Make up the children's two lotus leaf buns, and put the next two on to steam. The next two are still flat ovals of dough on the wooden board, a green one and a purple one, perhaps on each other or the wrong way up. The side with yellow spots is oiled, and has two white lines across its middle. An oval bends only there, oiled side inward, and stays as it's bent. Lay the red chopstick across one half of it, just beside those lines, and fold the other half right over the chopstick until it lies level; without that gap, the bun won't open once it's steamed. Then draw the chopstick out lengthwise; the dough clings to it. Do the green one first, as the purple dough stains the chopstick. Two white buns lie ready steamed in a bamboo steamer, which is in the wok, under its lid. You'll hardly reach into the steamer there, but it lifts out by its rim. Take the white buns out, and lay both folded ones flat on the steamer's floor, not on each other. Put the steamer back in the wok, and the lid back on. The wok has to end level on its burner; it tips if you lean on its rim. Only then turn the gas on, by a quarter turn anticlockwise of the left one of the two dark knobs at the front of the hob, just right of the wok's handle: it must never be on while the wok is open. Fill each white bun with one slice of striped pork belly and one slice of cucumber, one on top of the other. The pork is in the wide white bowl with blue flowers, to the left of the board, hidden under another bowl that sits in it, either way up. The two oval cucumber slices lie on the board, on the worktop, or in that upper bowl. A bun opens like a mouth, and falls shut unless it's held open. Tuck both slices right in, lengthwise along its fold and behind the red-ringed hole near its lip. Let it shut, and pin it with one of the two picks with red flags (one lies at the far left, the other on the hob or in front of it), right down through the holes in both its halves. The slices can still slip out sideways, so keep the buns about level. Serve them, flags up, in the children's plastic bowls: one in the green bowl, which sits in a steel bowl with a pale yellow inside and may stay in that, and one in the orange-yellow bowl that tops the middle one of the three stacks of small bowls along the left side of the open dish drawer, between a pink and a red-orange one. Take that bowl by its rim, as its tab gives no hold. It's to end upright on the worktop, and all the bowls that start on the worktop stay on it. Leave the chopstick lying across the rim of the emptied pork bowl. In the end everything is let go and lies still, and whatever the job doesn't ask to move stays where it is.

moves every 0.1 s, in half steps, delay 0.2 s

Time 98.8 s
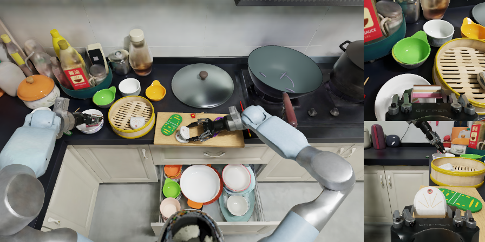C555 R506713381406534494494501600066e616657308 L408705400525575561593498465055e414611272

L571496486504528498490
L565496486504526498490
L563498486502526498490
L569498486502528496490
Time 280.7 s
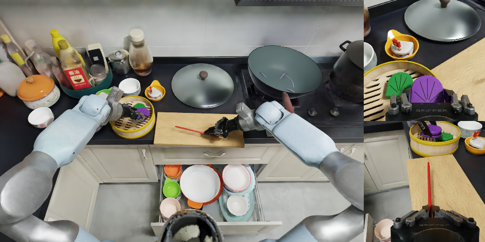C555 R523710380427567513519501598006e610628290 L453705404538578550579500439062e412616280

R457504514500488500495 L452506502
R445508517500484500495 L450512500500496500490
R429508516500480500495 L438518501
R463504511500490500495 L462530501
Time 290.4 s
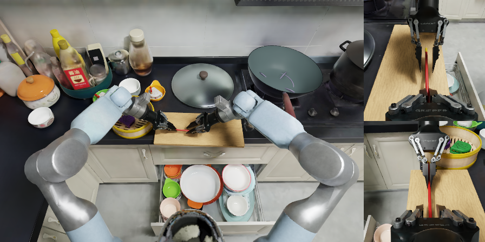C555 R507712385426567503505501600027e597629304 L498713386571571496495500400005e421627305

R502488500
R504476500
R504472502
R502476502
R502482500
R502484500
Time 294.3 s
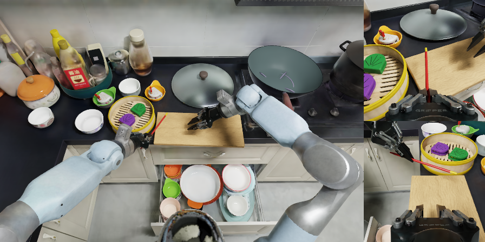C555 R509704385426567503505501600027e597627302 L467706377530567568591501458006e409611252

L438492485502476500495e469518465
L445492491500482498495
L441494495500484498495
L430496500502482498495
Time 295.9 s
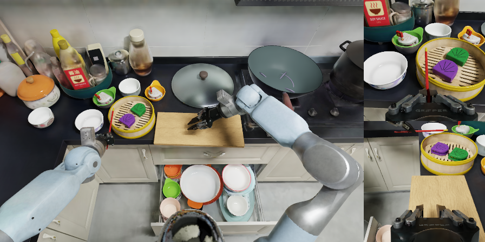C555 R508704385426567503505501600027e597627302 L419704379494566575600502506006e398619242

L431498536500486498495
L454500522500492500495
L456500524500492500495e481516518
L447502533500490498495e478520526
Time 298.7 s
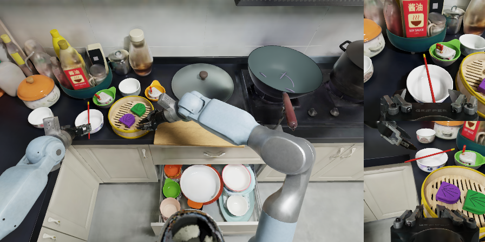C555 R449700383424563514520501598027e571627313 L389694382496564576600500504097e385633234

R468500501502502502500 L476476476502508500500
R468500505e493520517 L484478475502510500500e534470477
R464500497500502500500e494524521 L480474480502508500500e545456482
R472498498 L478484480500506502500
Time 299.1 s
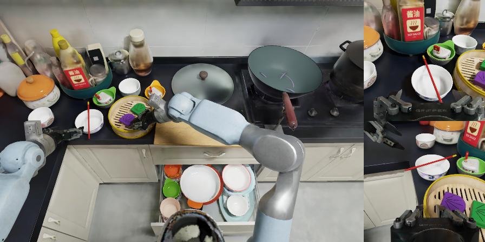C555 R442700383424563516520501598027e568629315 L387689377503563578600500497099e389631227

R478498500 L485492485500506500500
R482502502500502502500 L491488487e534468497
R484502503 L491488491502504498500e542458502
R486502499e501516512 L489494491
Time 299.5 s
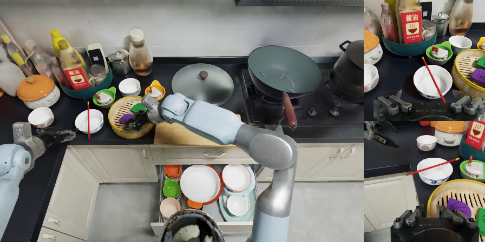C555 R438700383424562517522501598027e567632318 L385686374506563578600500492099e394626225

R488500499e501516512 L487498491498502500500
R490500501 L493494493e524478504
R490500505 L491492493502502500500e530474503
R490502503 L493496493
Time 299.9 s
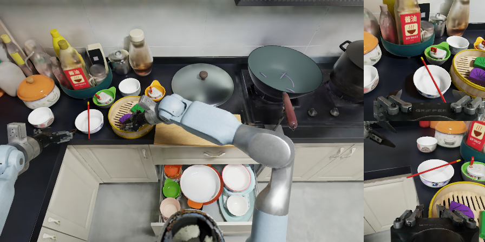C555 R435699382423562517522501598027e566633319 L383685373508563577599500490099e399622225

R494502501 L494500495
hold
hold
hold
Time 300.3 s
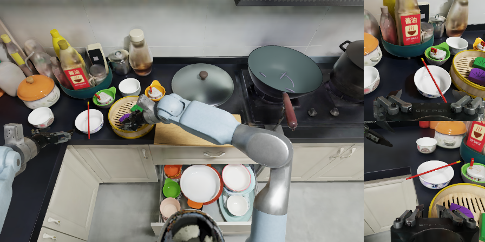C555 R434700382423562517522501598027e564635320 L383685372508563577599500489099e402619225

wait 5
R492530503
R482558506
R482568504
R488556505
R491544507e500538524
R494532505e506536522
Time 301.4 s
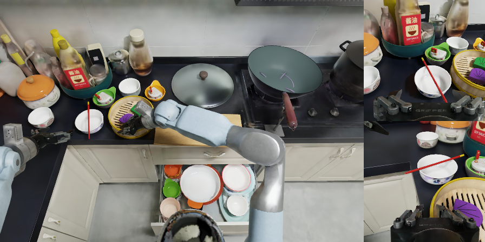C555 R430711383423562517522501598027e562640324 L383685372508563577599500489099e402619225

R494516501
R498500502500502500474
R500500502500502500474
R500500498500500500484
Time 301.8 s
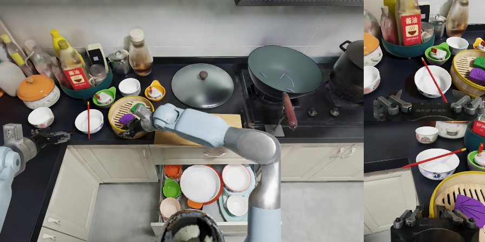C555 R430715384424562517523501597013e562643326 L383685372508563577599500489099e402619225

R500500498500500500492
R500500498500500500492
R500500498500500500492
R500484498516500497492
R500468500532498493492
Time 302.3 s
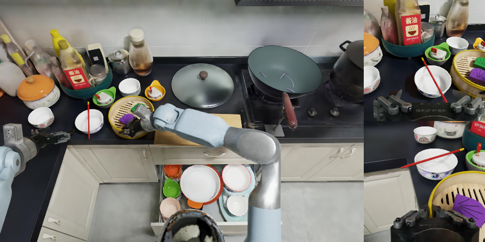C555 R430715384424562518523501597010e562642325 L383685372508563577599500489099e402619225

R502438496530498493492e514466479
R506416501524500496492e518466478
R508398501514500501492
R514394503506498501492
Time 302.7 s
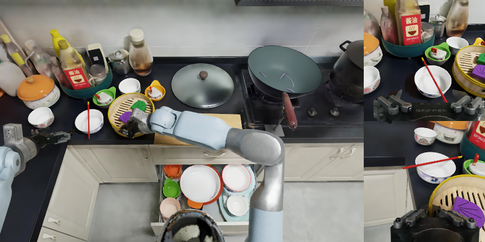C555 R431706384427562528523483596010e564637322 L383685372508563577599500489099e402619225

R510430505
R503464510
R500492502
R498494500
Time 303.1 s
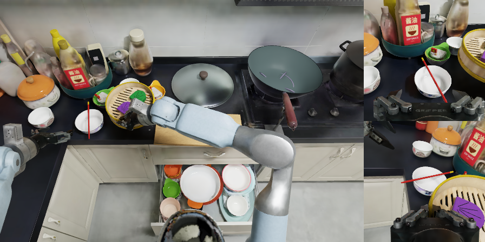C555 R432693384426561529522481596010e566633318 L383685372508563577599500489099e402619225

R498494502
R500492502
R500492502
R500492502
R500492502
R500492502
R500492502
R500492502
R500492502
R498494502
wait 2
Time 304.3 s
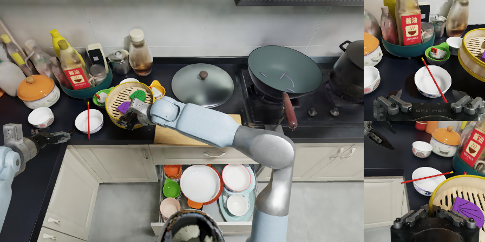C555 R432693384426561529522481596010e566632318 L383685372508563577599500489099e402619225

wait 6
R538472503500506500492
R577444507500512500492
R586442521502516500492
R570462518500512500492e539468461
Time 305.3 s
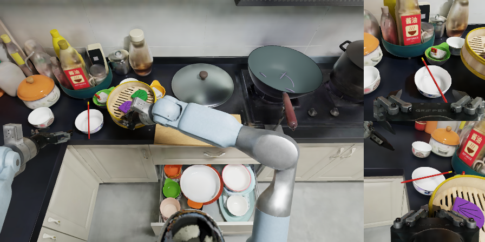C555 R440687385428561532526481595010e570630316 L383685372508563577599500489099e402619225

R563480513498510498492e529468461
R548486516500508498492
R548488520500508500492
R558490521500510498492
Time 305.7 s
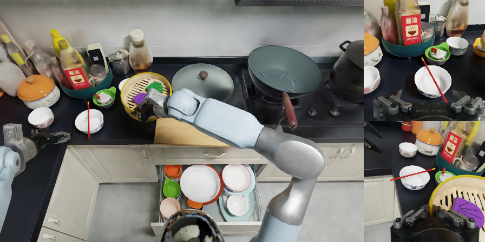C555 R452680389430560538533480592010e579625309 L383685372508563577599500489099e402619225

R575484532500512498492e525476466
R548490522500508500492e507474469
R548492522500508500492
R560490523498510498492
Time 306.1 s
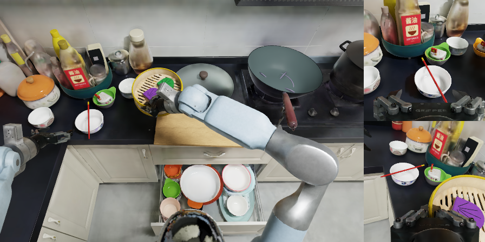C555 R462677393432560542538480590010e583622304 L383685372508563577599500489099e402619225

R573482532500512498492
R548486524500508500492e504480474
R548490522500508500492e499476470
R560488525500510498492
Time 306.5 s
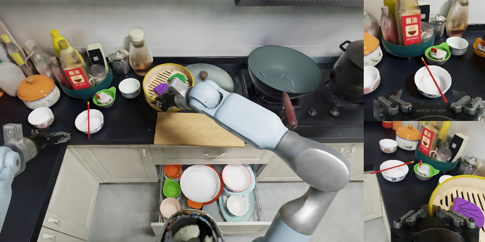C555 R473674397435560545543481588010e587620300 L383685372508563577599500489099e402619225

R573482532500512500492
R552488524500510500492
R550488522498510500492e496482476
R558486525498510500492e493478470
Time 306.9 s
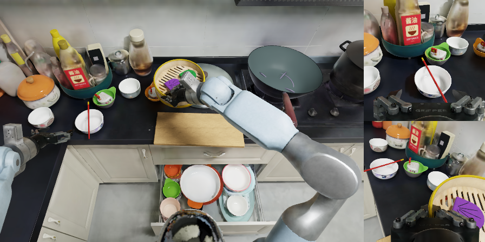C555 R483671402438560550549480585010e588617295 L383685372508563577599500489099e402619225

R573480536502512498492
R550486526500510500492
R550488522500510500492
R560488525500510500492e496486480
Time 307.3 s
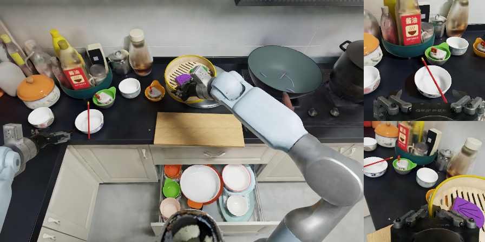C555 R494667406441561553554480582010e589615291 L383685372508563577599500489099e402619225

R577484533500512500492e494484476
R554488525500510498492
R550488522500508500492
R558490523498510500492
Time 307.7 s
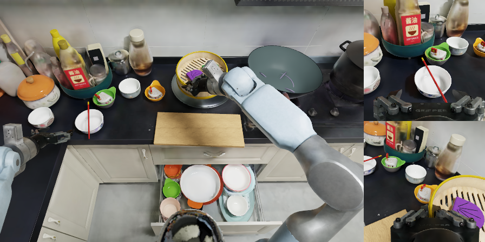C555 R505665411444561557559480579010e589613288 L383685372508563577599500489099e402619225

R577490533500514500492e497492488
R554492523500510500492e487488487
R552494522500508500492
R560494525500508500492
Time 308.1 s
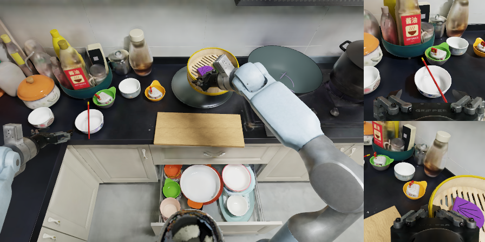C555 R516663415448561560563480575010e590613287 L383685372508563577599500489099e402619225

R577494533500512500492
R554498523498508500492e490494497
R552502522498508500492e486492497
R563500527500510498492
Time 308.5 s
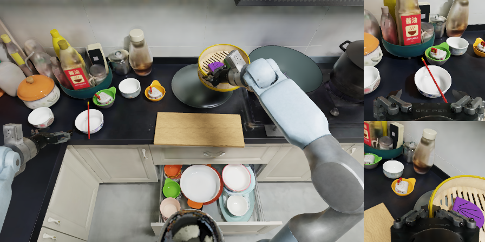C555 R526661420451561562567481572010e590613286 L383685372508563577599500489099e402619225

R579496531500512500492
R554500521500508500492
R554506521500508500492
R562506525498510500492e493500507
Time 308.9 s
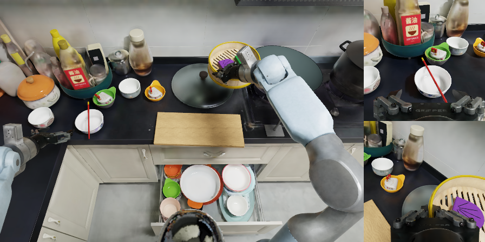C555 R538660424454561565571480568010e589612287 L383685372508563577599500489099e402619225

R581504531498512500492e493502509
R556502523500508500492
R550502522500508500492
R562504525500508500492
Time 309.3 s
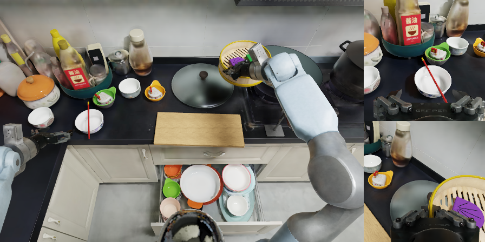C555 R549660429458561567574480564010e590613288 L383685372508563577599500489099e402619225

R579504529500512500492
R558504521500510500492e493504511
R552504520498508500492e489504515
R560504525498508498492
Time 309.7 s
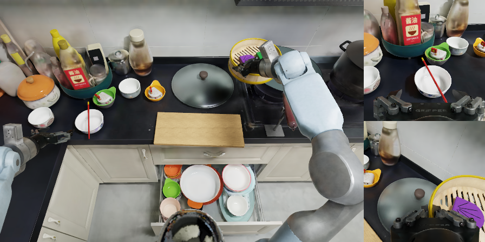C555 R560660433462560570578480560010e591615290 L383685372508563577599500489099e402619225

R581502531500512500492
R558504521500508500492
R554504521500508500492
R560504525498510500492
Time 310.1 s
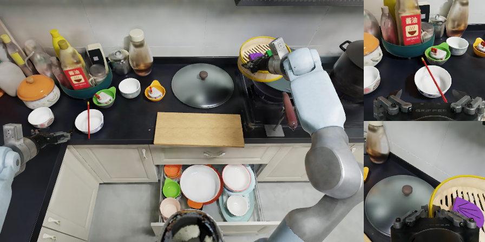C555 R571660438465560572580480556010e591617294 L383685372508563577599500489099e402619225

R579504529498512500492e494518529
R558502521500508500492e492512521
R556502521500508498492
R558500525500508500492
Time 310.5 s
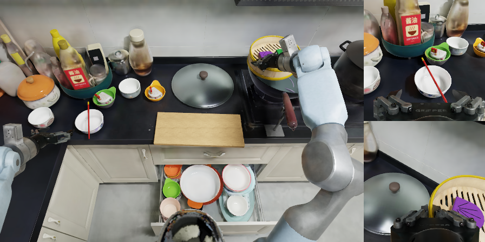C555 R583661442469561573584481551010e591621298 L383685372508563577599500489099e402619225

R577502529500512500492
R558502519500510498492
R554514519500508498492
R556524523500510500492
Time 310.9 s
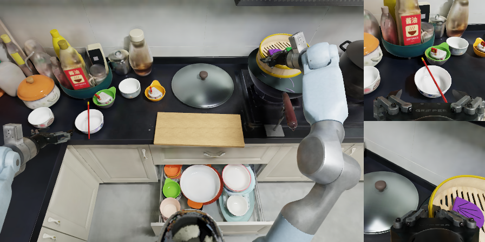C555 R593660447473561575586480547010e592626303 L383685372508563577599500489099e402619225

R568534524498512500492
R545550514498508500492
R519566506500504502492
R502576500
